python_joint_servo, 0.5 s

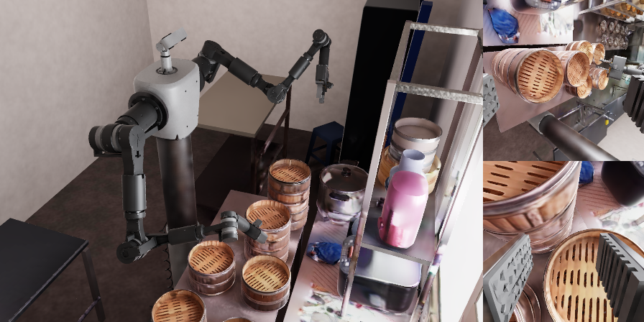R joints -78 62 79 -102 59 81 -47, 503 -243 285, 25 57 -78, 91 -40 0, 41. L joints -155 -96 65 -86 -28 141 -16, 591 404 637, 12 -66 -74, -5 -75 66, 80. Camera 877 -1473 1540, -29 77 -56, 94 35 0
right.servo_j([-1.363, 1.088, 1.374, -1.789, 1.035, 1.419, -0.829])
right.gripper.move(0.041)
left.servo_j([-2.697, -1.672, 1.132, -1.500, -0.496, 2.469, -0.276])
left.gripper.move(0.080)

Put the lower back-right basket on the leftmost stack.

right.servo_j([-1.648, 0.962, 1.610, -1.792, 1.053, 1.190, -0.749])
right.gripper.move(0.039)
left.servo_j([-2.698, -1.675, 1.136, -1.505, -0.496, 2.470, -0.274])
